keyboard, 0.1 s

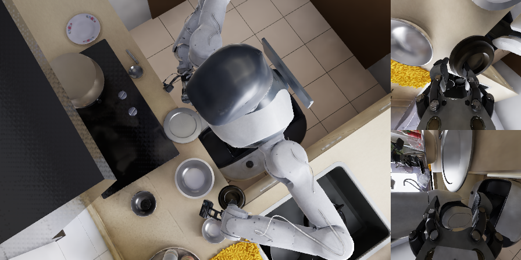R -26 1375 409, 12 42 -90, -31 87 37, 80. L 147 1288 -87, 5 99 12, 29 -13 95, 32. Camera 1574, 0 98 20, 100 0 0

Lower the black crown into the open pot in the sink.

L> d7 f1 s2 x32
